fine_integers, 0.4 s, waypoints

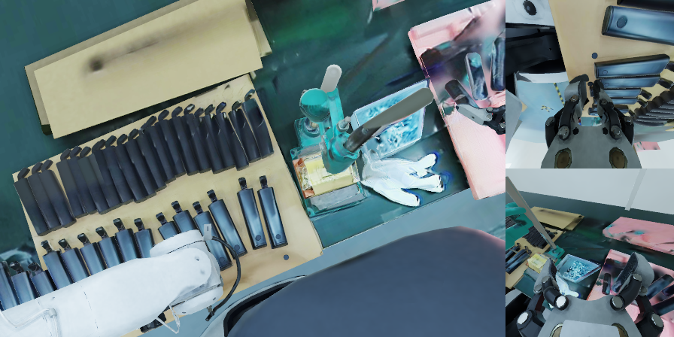R 361 -442 230, 89 37 -25, 38 -92 -1, 120. L 250 102 41, 0 0 -100, 100 4 0, 8. Camera 191 29 1056, 20 -8 -98, -38 -92 0
36084,-44194,22996,-22598,-4434,-17530,12020,24960,10158,4108,-21676,-22671,-2,803

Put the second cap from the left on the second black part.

36084,-44194,22995,-22599,-4434,-17530,12020,27057,9546,4507,-21721,-22716,-67,328
